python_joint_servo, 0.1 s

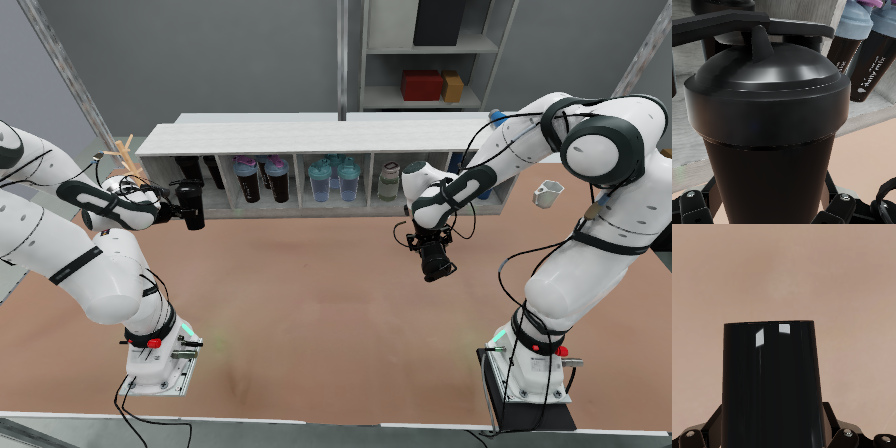R joints 30 1 11 -147 -12 131 52, 292 -314 106, -12 -33 -94, 1 -94 33, 77. L joints 116 25 -94 -157 -103 154 149, 460 566 148, 70 -48 -52, -45 -87 19, 77. Camera -441 -3 967, 71 2 -70, 2 -100 -1
right.servo_j([0.525, 0.018, 0.188, -2.574, -0.217, 2.283, 0.910])
right.gripper.move(0.077)
left.servo_j([2.032, 0.434, -1.634, -2.735, -1.804, 2.682, 2.596])
left.gripper.move(0.077)

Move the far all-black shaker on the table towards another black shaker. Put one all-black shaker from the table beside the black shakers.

right.servo_j([0.580, 0.141, 0.237, -2.432, -0.190, 2.238, 0.984])
right.gripper.move(0.037)
left.servo_j([2.009, 0.452, -1.537, -2.755, -1.942, 2.566, 2.818])
left.gripper.move(0.038)
